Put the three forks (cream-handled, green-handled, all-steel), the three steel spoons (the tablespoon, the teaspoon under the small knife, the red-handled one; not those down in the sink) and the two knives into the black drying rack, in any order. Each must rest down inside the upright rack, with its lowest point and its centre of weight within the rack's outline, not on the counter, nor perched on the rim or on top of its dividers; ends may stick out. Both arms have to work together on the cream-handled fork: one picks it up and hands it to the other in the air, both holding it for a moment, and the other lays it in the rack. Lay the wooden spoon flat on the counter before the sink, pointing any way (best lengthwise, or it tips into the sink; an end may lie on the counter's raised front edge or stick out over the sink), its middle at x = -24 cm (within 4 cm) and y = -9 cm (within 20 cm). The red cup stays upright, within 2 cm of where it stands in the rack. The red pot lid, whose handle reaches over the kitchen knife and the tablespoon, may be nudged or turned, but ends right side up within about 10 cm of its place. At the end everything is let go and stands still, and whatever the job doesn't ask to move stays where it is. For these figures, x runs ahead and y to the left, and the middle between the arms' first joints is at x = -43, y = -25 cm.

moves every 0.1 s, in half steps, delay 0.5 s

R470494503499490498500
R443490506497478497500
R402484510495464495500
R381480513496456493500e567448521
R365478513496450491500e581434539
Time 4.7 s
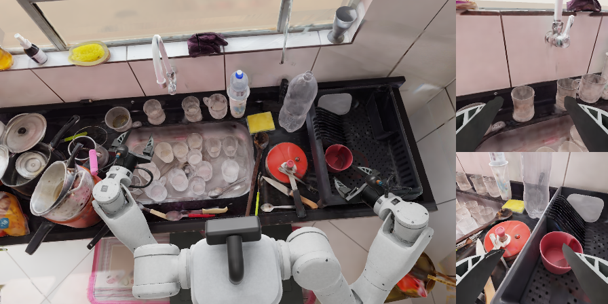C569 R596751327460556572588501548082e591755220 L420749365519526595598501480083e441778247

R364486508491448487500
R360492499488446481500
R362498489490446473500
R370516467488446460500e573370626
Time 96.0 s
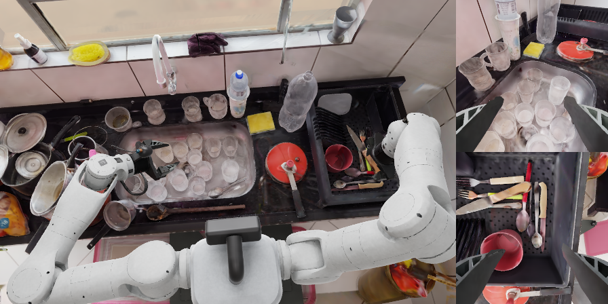C569 R619750331500600499509499400081e589647269 L450753346569557544554500416082e382704241

hold
hold
hold
hold
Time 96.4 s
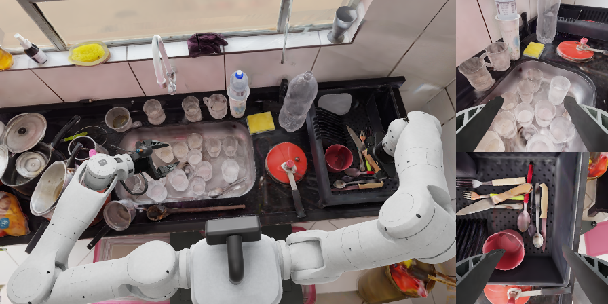C569 R619749332500600500509500400081e588647269 L450753346569557544554500416082e382704241

hold
hold
hold
hold
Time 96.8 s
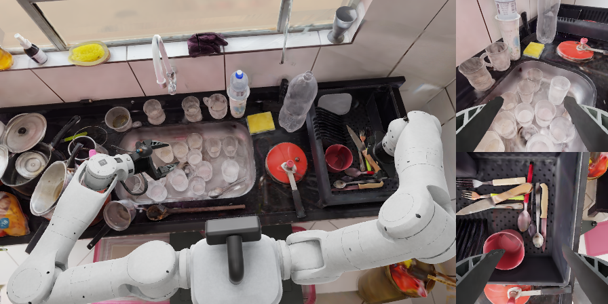C569 R619749332500600500509500400081e588647269 L450753346569557544554500416082e382704241

done
